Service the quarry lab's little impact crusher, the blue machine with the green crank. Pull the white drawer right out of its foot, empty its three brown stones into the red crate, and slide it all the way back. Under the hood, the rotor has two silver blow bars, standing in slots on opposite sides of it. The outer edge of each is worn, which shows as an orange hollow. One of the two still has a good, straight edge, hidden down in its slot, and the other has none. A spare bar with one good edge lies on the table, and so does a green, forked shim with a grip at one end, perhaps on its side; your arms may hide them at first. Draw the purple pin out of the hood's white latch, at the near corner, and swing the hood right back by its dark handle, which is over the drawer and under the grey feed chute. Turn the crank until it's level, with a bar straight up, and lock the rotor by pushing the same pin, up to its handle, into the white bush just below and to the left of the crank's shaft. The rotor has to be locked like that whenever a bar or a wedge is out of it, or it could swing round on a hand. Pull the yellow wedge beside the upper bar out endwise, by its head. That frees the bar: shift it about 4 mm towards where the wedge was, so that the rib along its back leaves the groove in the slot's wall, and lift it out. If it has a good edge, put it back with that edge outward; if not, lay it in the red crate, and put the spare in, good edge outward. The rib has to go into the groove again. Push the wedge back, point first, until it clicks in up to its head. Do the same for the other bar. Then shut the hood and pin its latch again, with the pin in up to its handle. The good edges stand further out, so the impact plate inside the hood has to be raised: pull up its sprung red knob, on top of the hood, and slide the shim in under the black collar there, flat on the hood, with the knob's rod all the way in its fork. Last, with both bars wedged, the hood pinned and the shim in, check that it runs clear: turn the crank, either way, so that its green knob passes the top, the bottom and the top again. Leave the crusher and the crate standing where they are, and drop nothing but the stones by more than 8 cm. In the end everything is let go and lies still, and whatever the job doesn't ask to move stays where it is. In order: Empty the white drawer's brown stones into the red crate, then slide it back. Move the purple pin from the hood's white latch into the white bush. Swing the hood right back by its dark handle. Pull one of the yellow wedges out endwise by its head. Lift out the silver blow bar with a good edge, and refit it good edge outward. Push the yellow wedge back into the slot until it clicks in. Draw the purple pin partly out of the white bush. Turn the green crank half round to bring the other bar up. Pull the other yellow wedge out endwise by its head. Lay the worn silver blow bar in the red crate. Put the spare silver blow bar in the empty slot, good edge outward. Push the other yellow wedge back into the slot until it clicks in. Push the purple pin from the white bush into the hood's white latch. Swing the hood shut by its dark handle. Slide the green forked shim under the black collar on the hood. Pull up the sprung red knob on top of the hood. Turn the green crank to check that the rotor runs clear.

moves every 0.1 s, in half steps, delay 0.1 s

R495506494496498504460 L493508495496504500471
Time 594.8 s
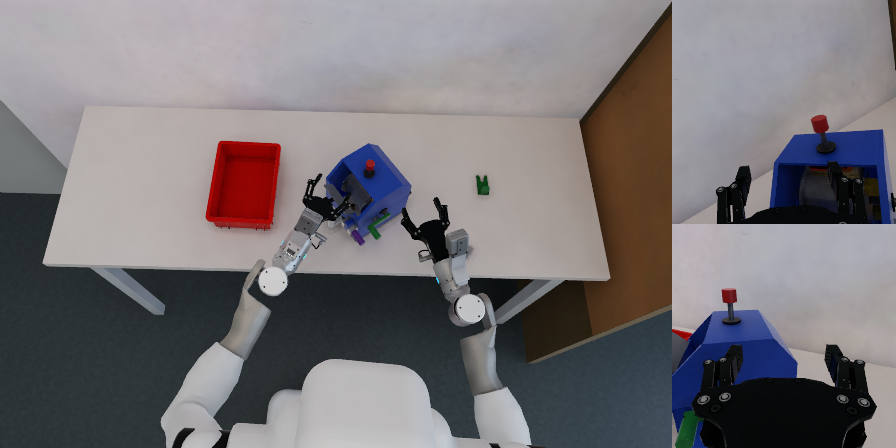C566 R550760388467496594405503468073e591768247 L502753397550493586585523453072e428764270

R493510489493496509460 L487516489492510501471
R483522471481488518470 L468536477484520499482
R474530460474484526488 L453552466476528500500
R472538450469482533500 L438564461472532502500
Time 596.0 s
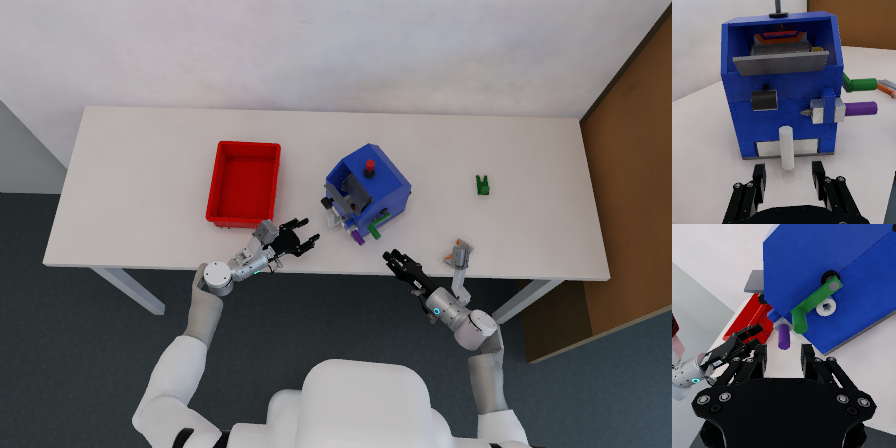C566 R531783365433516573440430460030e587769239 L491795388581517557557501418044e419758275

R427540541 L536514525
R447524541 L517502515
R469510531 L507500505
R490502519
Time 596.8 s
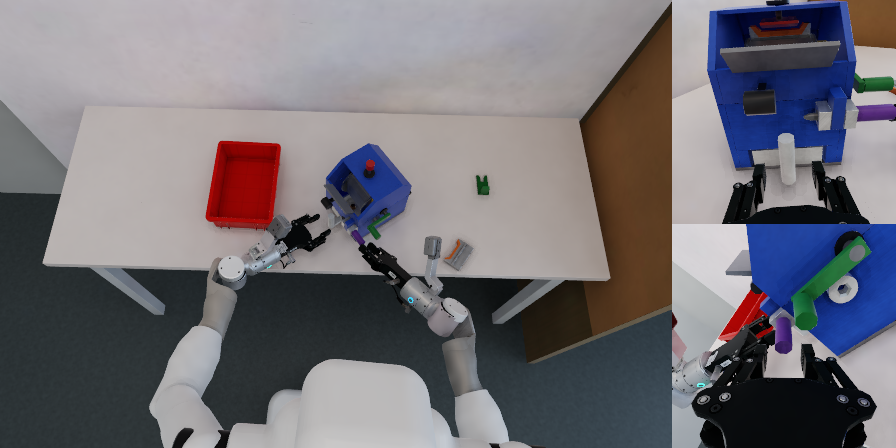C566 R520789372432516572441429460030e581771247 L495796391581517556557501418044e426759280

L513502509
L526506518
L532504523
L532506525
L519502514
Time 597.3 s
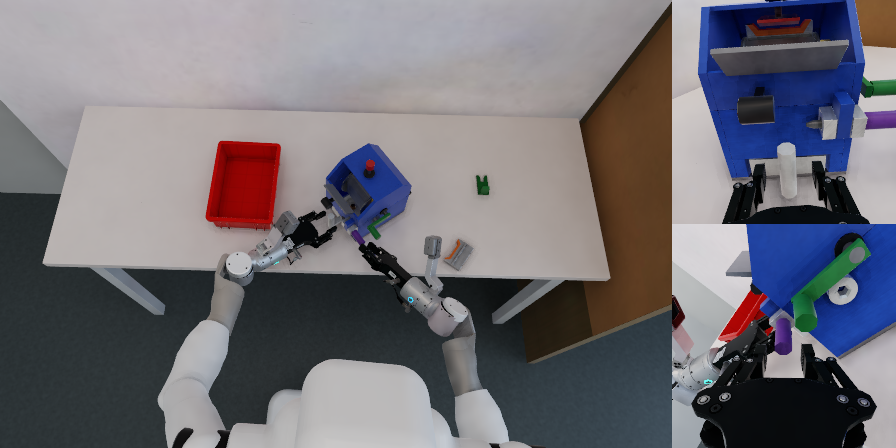C566 R520789373432516572441429460030e581771247 L501798395581517556557501418044e429759283

L506500503
L498500500500500500460
L498502500500500500460
L498500500500500500469
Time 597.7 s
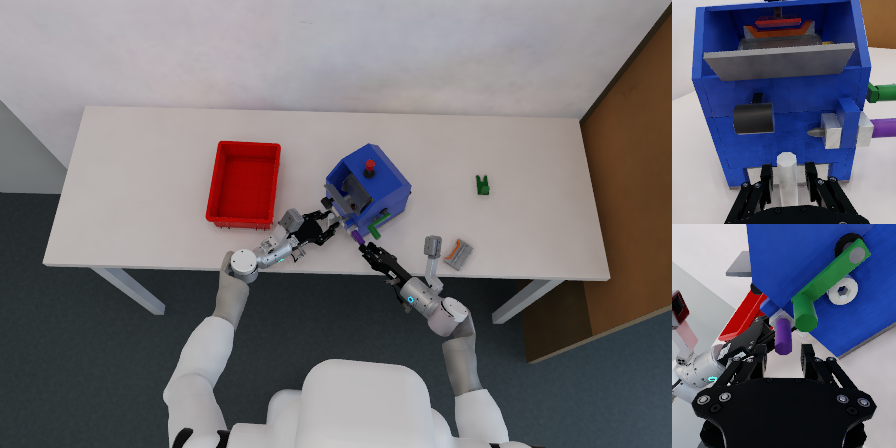C566 R520789373432516572441429460030e581771247 L502798395581517556557501418016e431759285

L498500500498500500484
L498500500498500500484
L498500500500500500484
L489500493
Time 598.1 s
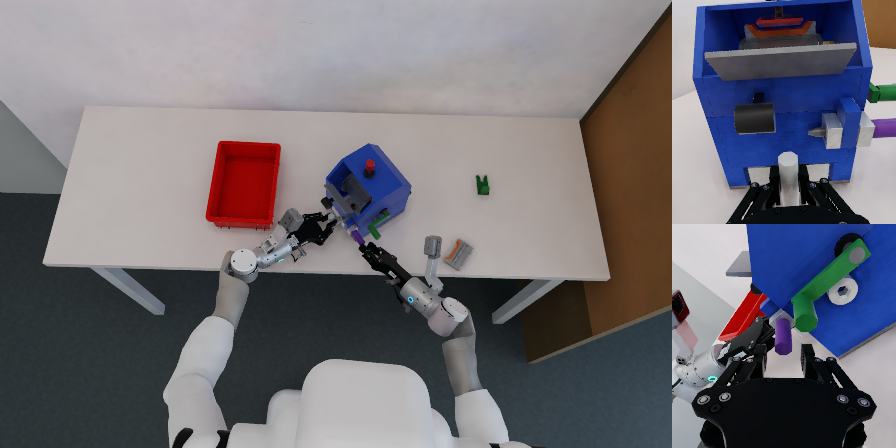C566 R520789373432516572441429460030e581771247 L502798395581517556557500418016e430759284

L479500486
L455500470
L438500459
L421502447
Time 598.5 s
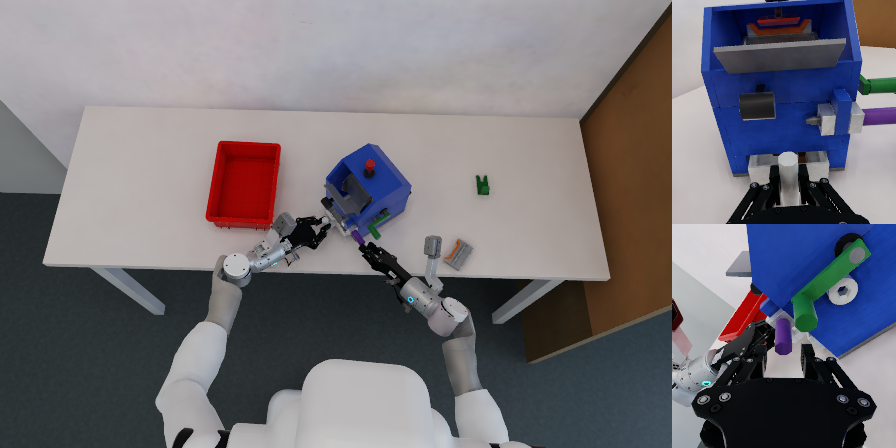C566 R520789373432516572441429460030e581771247 L494798390581517556557500418016e424759279

L412500439
L408500436
L408500436
L410492438
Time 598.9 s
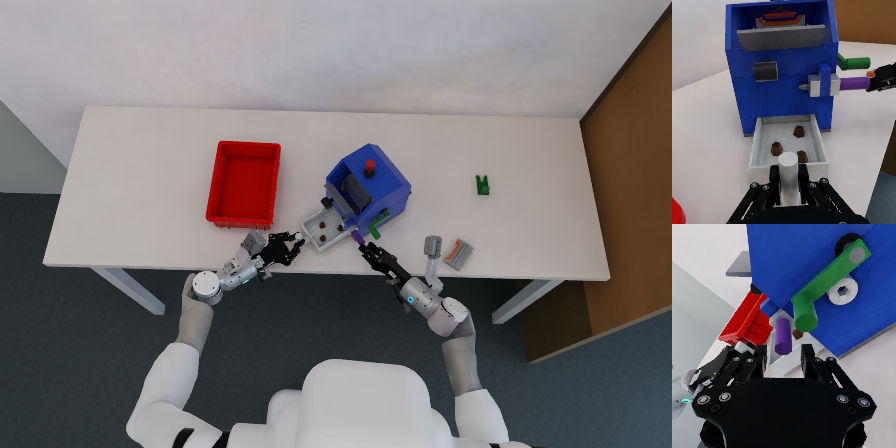C566 R520789373432516572441429460030e581771247 L477797378581517556557500418016e413756268

L412484439
L440452461
L464426481
L480396504502498502490
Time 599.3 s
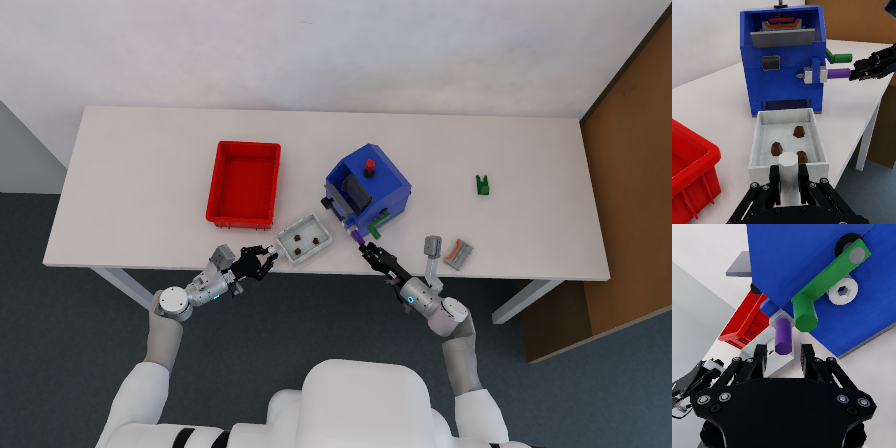C566 R520789373432516572441429460030e581771247 L464789370581517556557500418016e403749259

L481386514502494504490
L475410530509484513490
L466444545514472521490
L459476556514462527490
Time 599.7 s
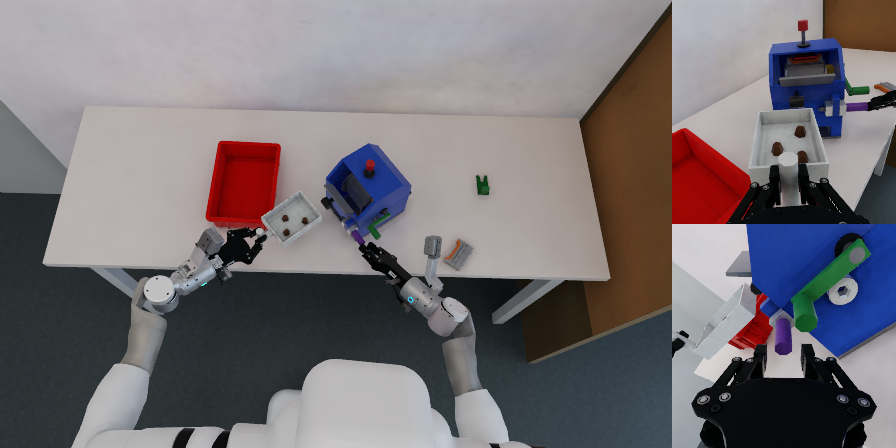C566 R520789373432516572441429460030e581771247 L458772377570521568568510427016e397743256

L453492564517456531490
L454498566519454532490
L458500566519454530490
L458496568519456530490
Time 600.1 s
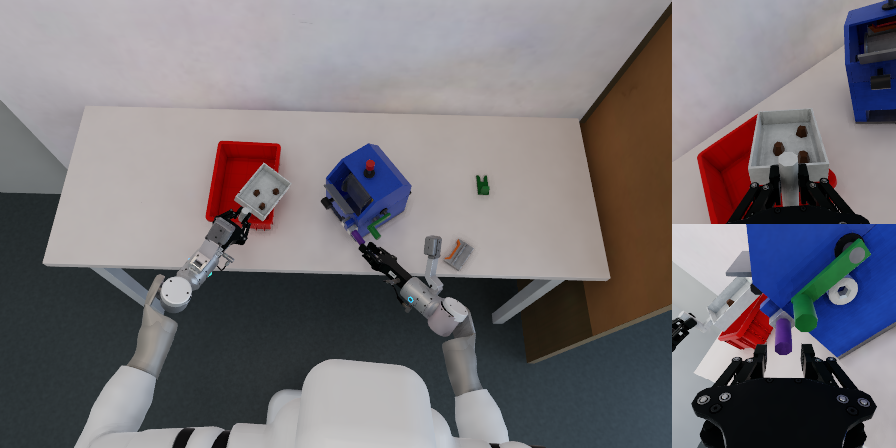C566 R520789373432516572441429460030e581771247 L446772392536524590582537457016e399746256

L458496568519456530490
L467496557518468541490
L478498544515480551490
L486496525512496565490
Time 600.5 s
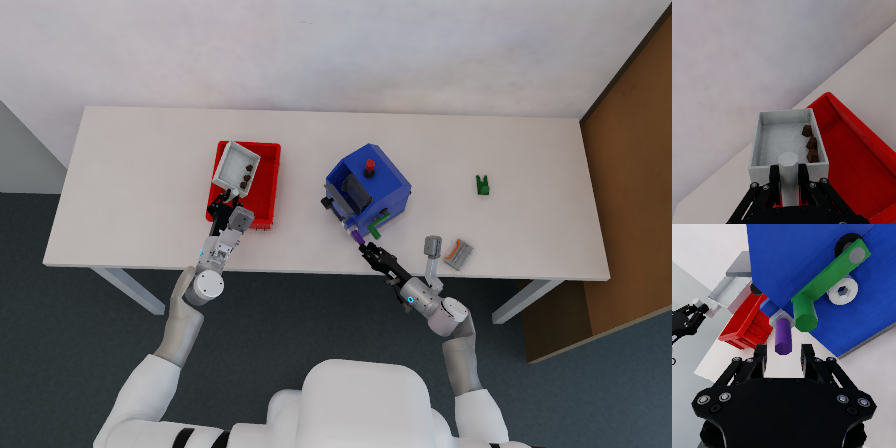C566 R520789373432516572441429460030e581771247 L437772404506518598573566483016e404750263

L499498510507510576490
L498498502503514582490
L498498502503514584490
L502498500503516584490
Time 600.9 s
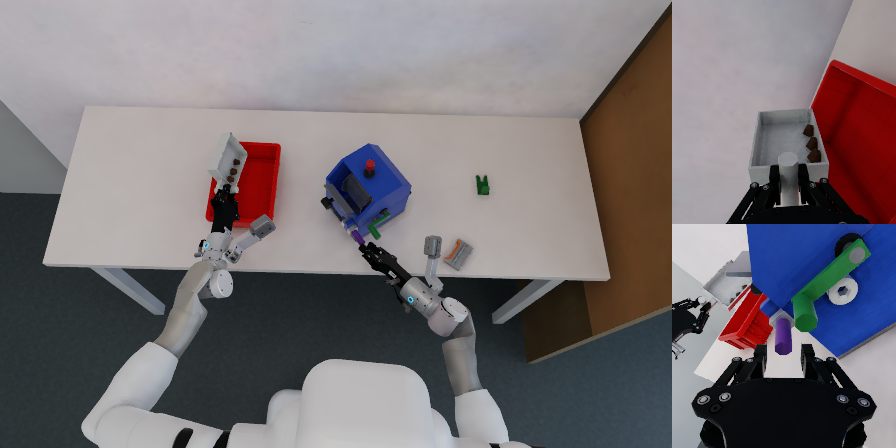C566 R520789373432516572441429460030e581771247 L437772405504517599522596483016e399743269

L502498500503516582490
L500498500503514582490
L500496502503514584490
L500496502503514574490
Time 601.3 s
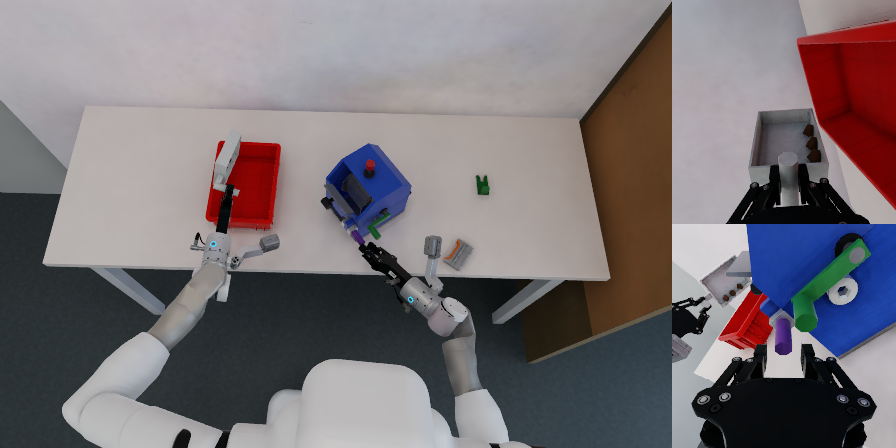C566 R520789373432516572441429460030e581771247 L437773405504517598459590486016e395735274

L498494502504512564490
L498496500504506544490
L498498500502502528490
L496498500501502512490
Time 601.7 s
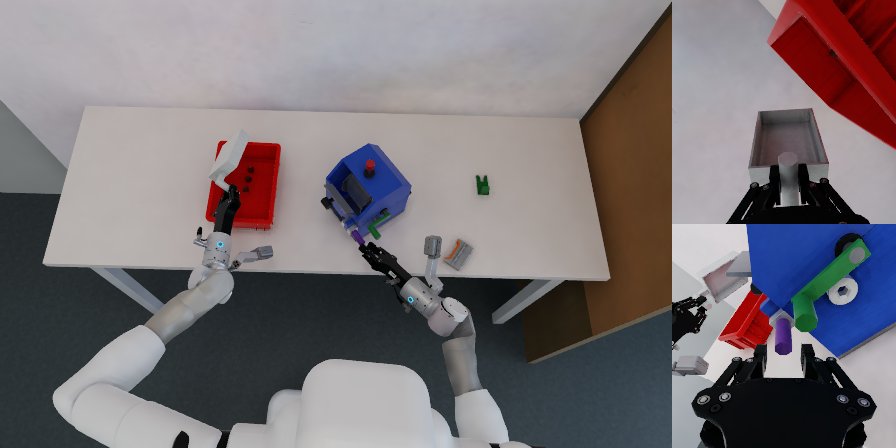C566 R520789373432516572441429460030e581771247 L438772405504517598430571491016e393731277

L496496502
L496496502
L496496500
L496496500
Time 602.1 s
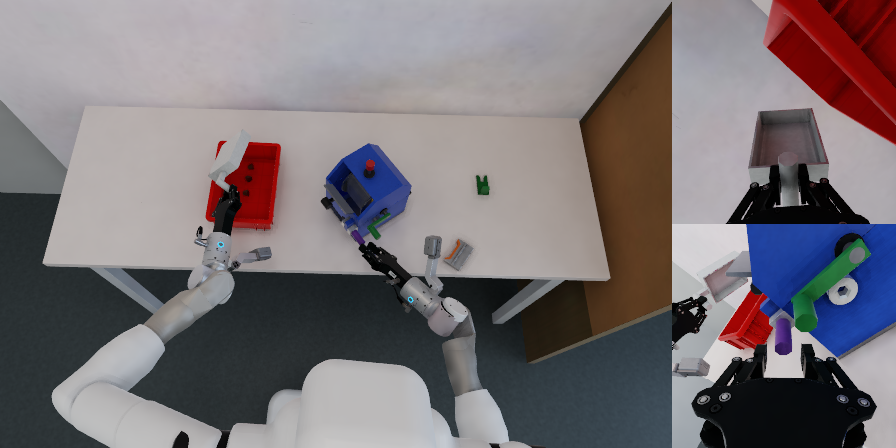C566 R520789373432516572441429460030e581771247 L437772405505517598429570491016e393730277

L496496500
L498496500
L498496500
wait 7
R491502511 L500500500499498492490
R482502522 L500500500499496484490
R476502526 L502500500499494462490
R478502528 L504502500497492442490
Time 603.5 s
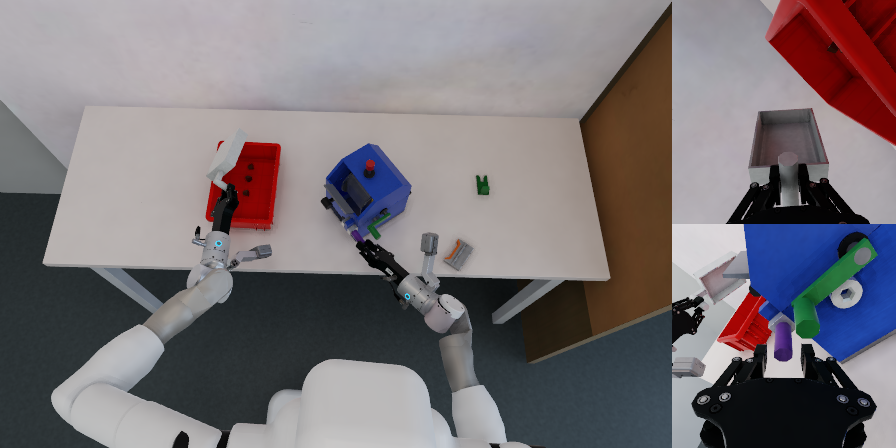C566 R517789376432516572441429460030e579771250 L437771405504517598441580489016e394732276

R487502517 L502502500497488424490
R495500507 L504502500498484412490
R500502500500500500470 L502504498496484406490
R500502500500500500470e512498503 L500504498496484404490
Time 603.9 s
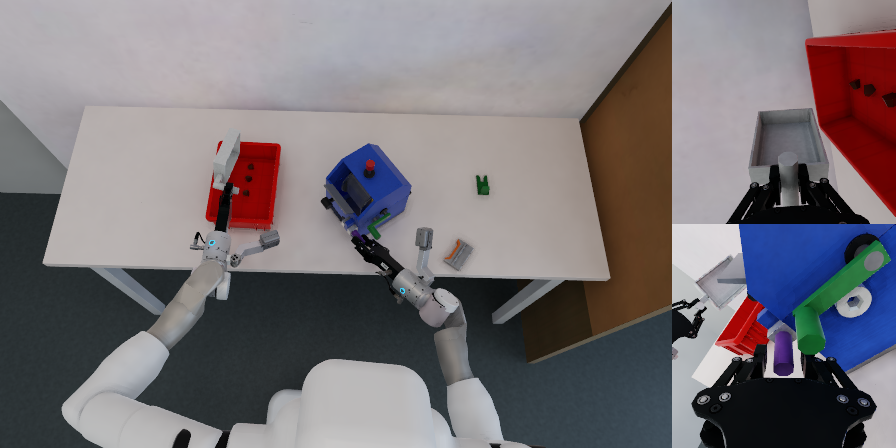C566 R515789378432516572441429460018e578771253 L438772405505517598501598483016e397739272

R500500500500500500482e514498503 L498500498498482404490
R500500500500500500485 L500502498498482404490
R507500491500500500485 L501502494494488414490
R512500481500500500485 L505502490493492424490
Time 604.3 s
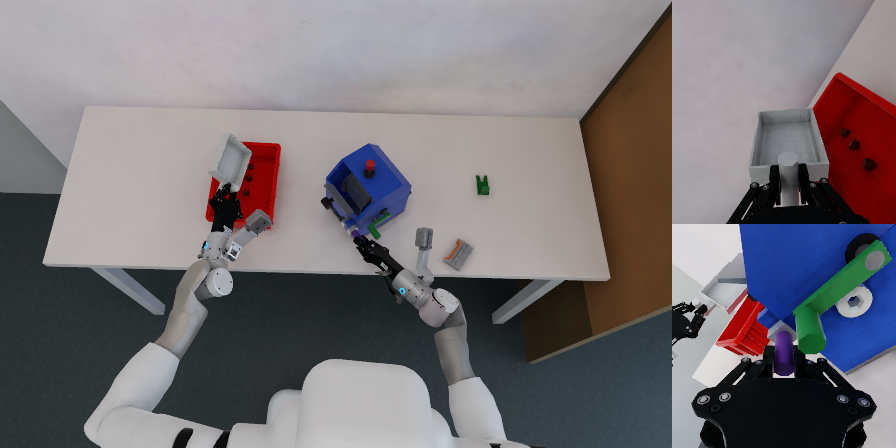C566 R516789378432515572442430460015e580771251 L438772405505518598565574483016e402747266

R527502460 L523498468489510439490
R539502444 L542498448486530451490
R543502440 L546494430483544461490
R543502442502500498490 L549496421481550464490
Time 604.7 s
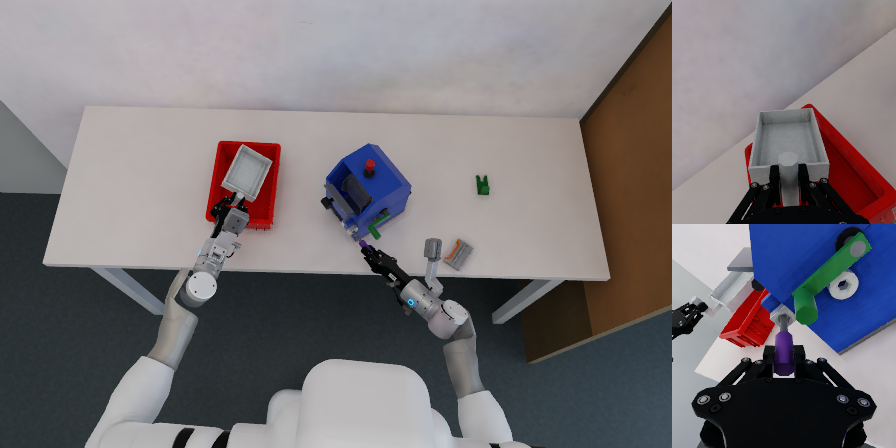C566 R522789368432515572442430460015e585770244 L446771395532523592584539462016e400747259

R537502467513500483490 L551496417481552466490
R531504489519502470490 L551498417479554466490
R526500504527500463490 L546508426481548470490
R525504506530500457490 L539518436486540473490
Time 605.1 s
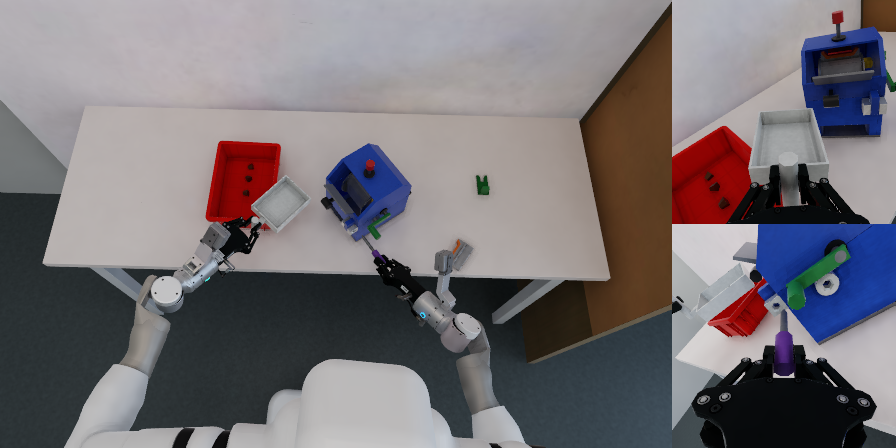C566 R529790365435517574431444453016e590768239 L457770379566522572571514430016e395741255

R527504508530500455490 L532554455488528481490
R525500508530498455490 L526582474493516487490
R525500510530498455490 L525604488495508492490
R525500510532500455490 L524610500
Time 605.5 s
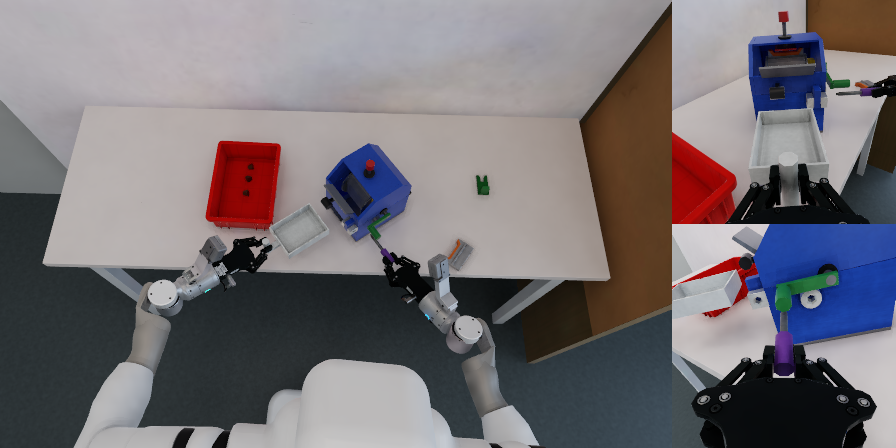C566 R535791367442521579418487444016e597765239 L464785370581517556557500418016e400747259

R525500510532500455490 L538578519
R525502510530500455490 L553546533
R523502512527500461490 L549514534
R519502512523500466490 L539504527
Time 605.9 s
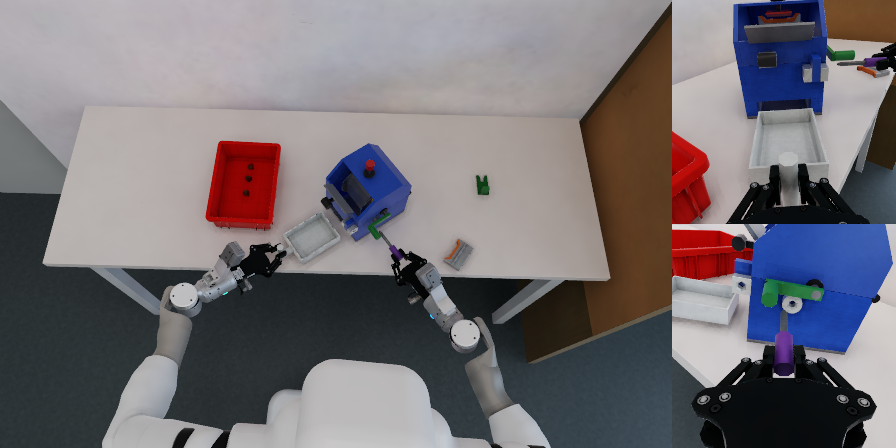C566 R540791369449520584420526446016e602763241 L472797375581517556557499418016e408754264

R504502520514500479490 L519500514
R490500525505498492490 L508498505
R489498517
R497498506
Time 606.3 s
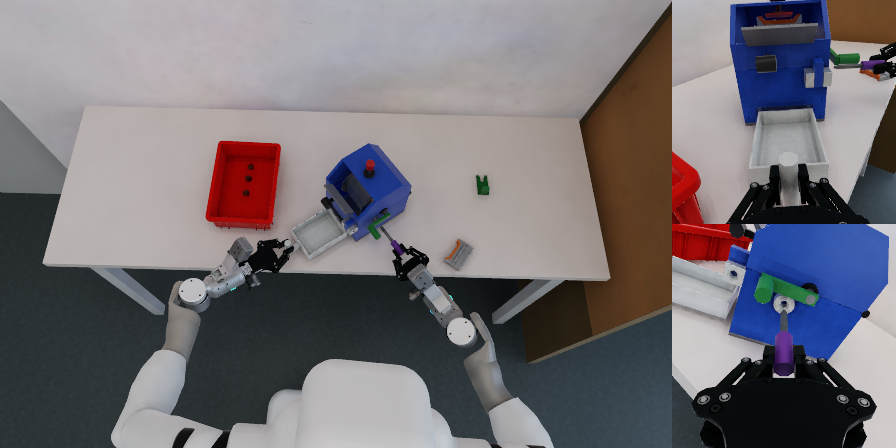C566 R540791373451519585424538447016e602763243 L475797376581517556557499418016e410755266

hold
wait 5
R495500507 L504498504
R489500513 L507496507500500502490
R485500517 L511498509
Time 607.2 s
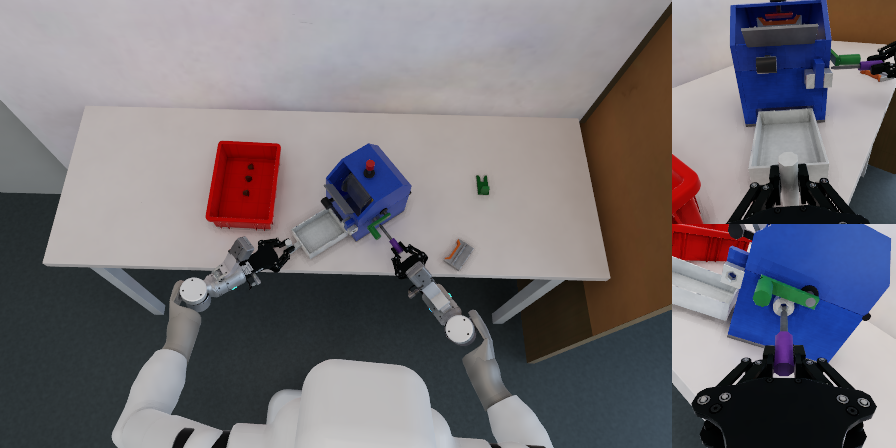C566 R539792374451520585424538447016e601764245 L475797377581518556557500418016e411755267

R486500519 L513498509
R481498530 L513500507
R475500536 L511502507
R475500536 L513502507
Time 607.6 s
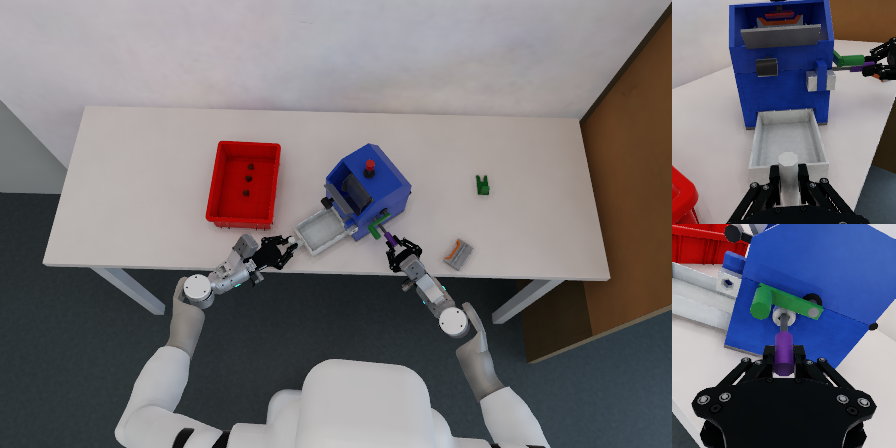C566 R535792380451520585424538447016e598765250 L478797379581518556557500418016e412756268

R477500534 L511502507
R482500526 L504502504
R488500519
R495500508
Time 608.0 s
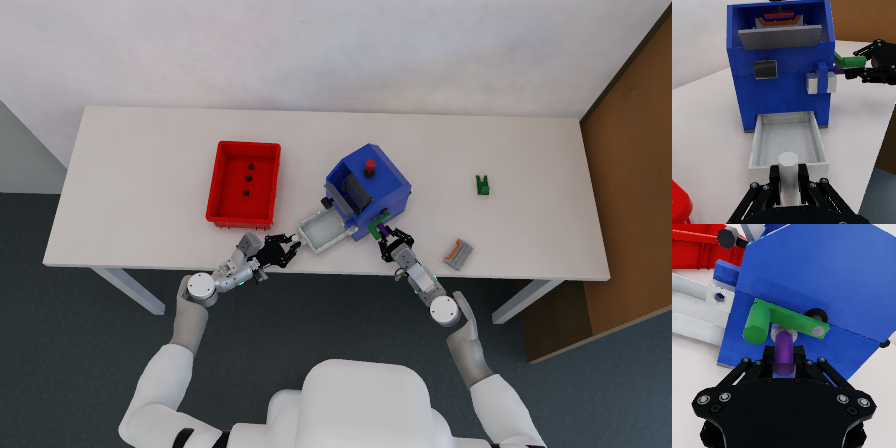C566 R531792385451520585424538447016e595766255 L479797380581518556557500418016e413756269

hold
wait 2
L511500509
L524500516
L551500534
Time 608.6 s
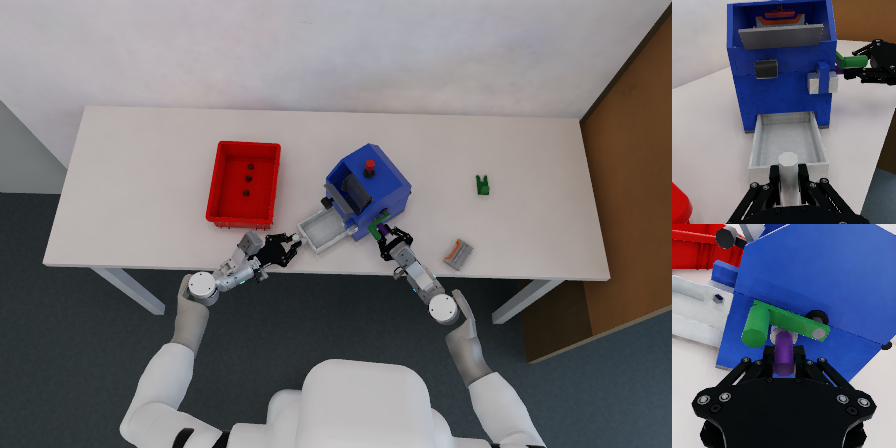C566 R531792385451520585424538447016e594767256 L480797381581518556557500418016e414756271

L571500548
L579498553
L577496553
L560496541
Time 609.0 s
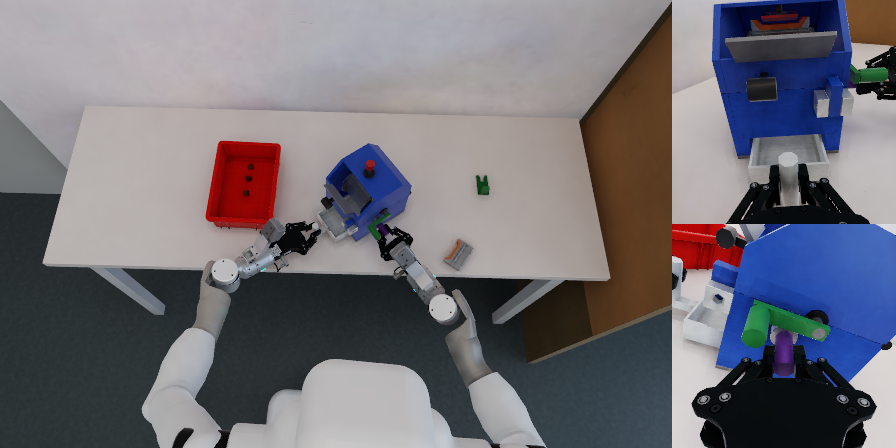C566 R531792385451520585424538447016e594767256 L495798391581518556557500418016e423758280

L541496529
R500500500500502500515 L524500518
R500500500500502500515 L519500512
R500500500500500500512 L511500507
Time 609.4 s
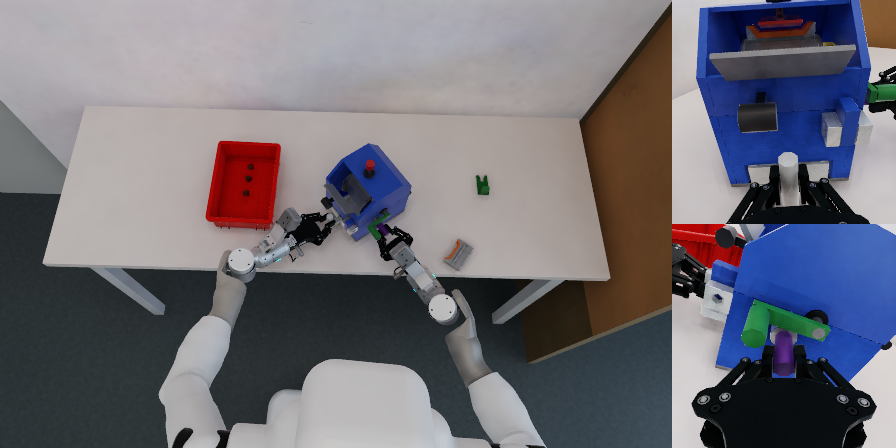C566 R531791386451520585424538448026e594767256 L502797395581518556557500418016e429758285

L504500504
R509502487 L502498502500500500528
R516500476 L502498500500500500528
R529498461498502502500 L502498500500500500523
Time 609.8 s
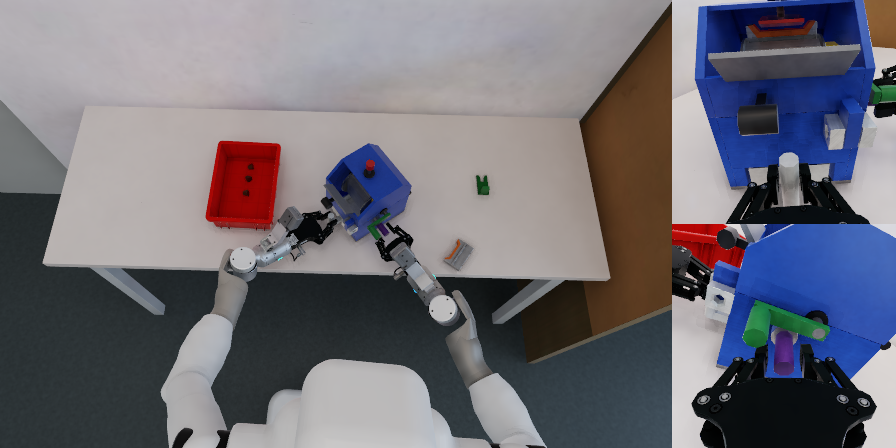C566 R532791383451520585424538447028e596766254 L502797396581518556557500418037e430758286

R536494453494502503500 L502500500500500500506
R528480471480502506500 L491500493
R513464493469504511500 L481496486
R507434511459506518500 L462488477
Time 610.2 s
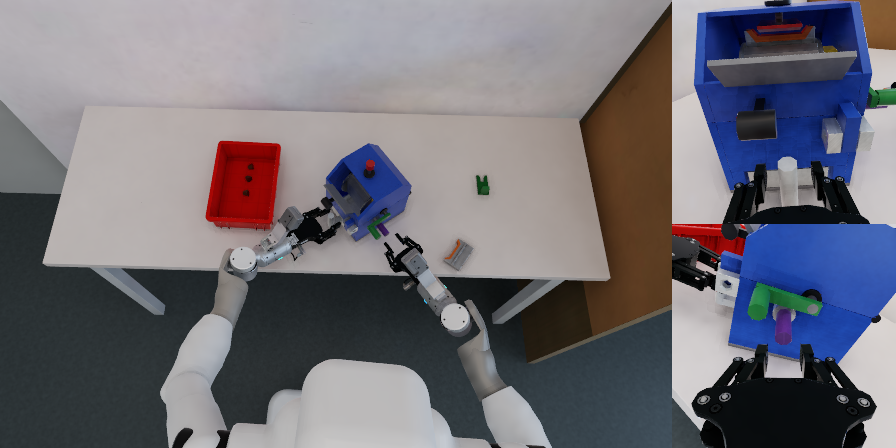C566 R537789377451530582421526444028e599765251 L501796395581517556557500418042e427758284

R506422518452506520500 L453478472498500502500
R493420537467504515500 L461454487497500506500
R481432552481504510500 L472432502495500508500
R476462544490502505500 L481426512497500506500
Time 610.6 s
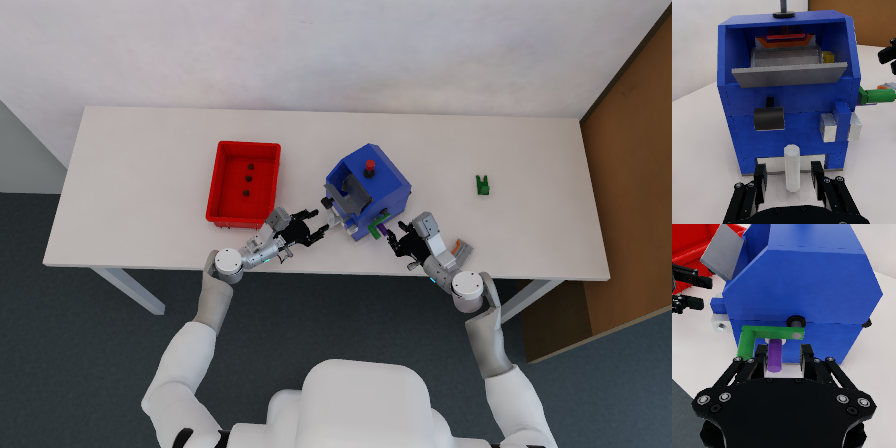C566 R536777383450547573418501443028e597764261 L493788392580523555557499418042e420756281

R477476536 L485434513499500506500
R487494517 L499462514
R497498506 L509482515500500502500
L509500507
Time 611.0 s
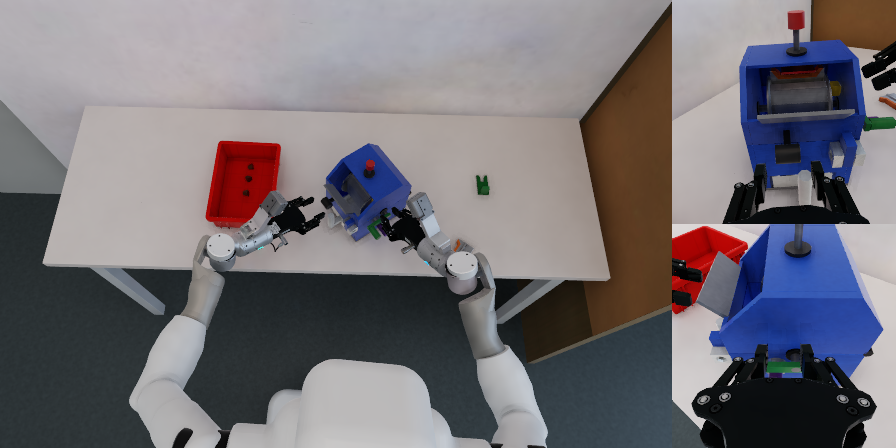C566 R533774387449547573418500443028e594764268 L493779395580525555557500418042e417754282

L504502502
hold
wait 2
L511506507
L523510514
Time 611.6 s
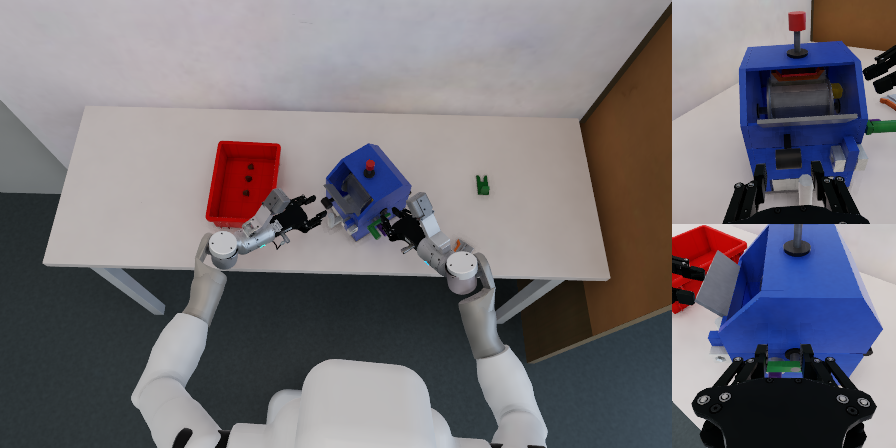C566 R533774387450547573418500443028e594764268 L493780396580526555557500418042e418754283

L530508517
L528508520
L515504513
L504500504
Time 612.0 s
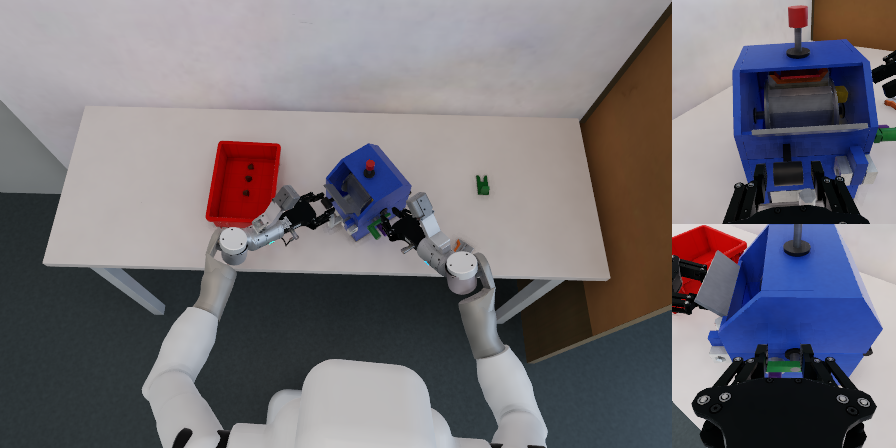C566 R533774387450547573418500443028e594764268 L499781399580526555557500418042e422754286

L500500502500498500460
L500500502500498500460
L500500500500500500470
L500500500500500500474
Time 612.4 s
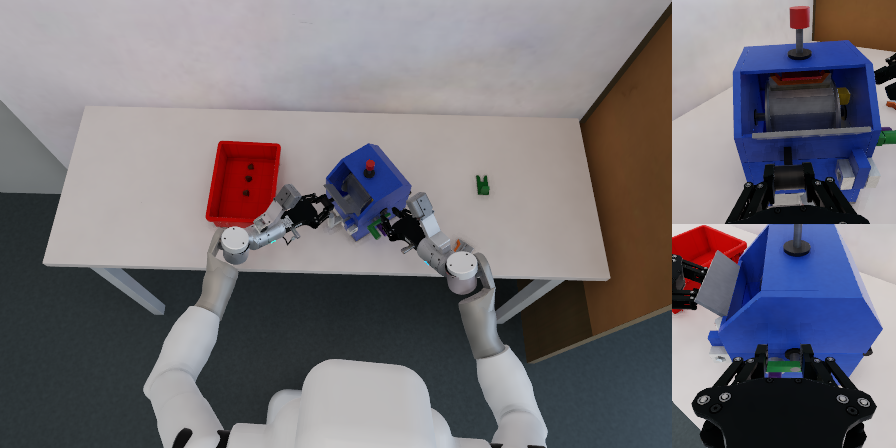C566 R533774387450547573418500443028e594764268 L499781399579526555557500418026e422754287

L500490500500500500474
L502478500500500500474
L508448503
L513424507
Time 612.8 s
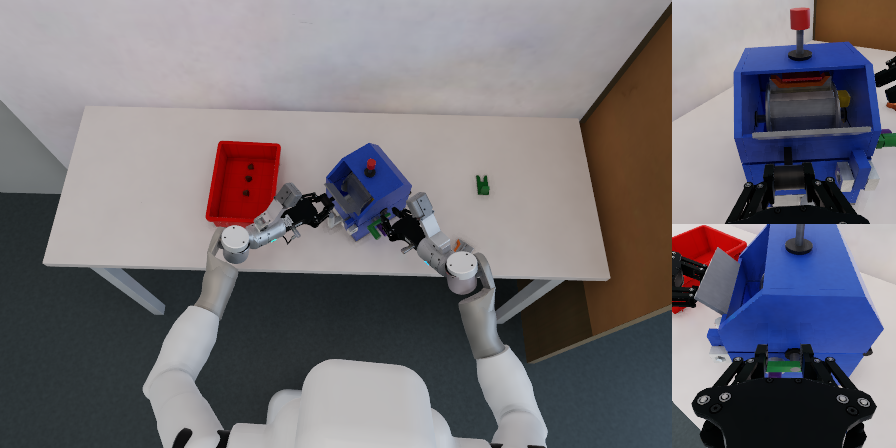C566 R533774387450547573418500443028e594764268 L499778400579527555558500418026e422753288

L526400518
L536388525
L549388534
L558396539
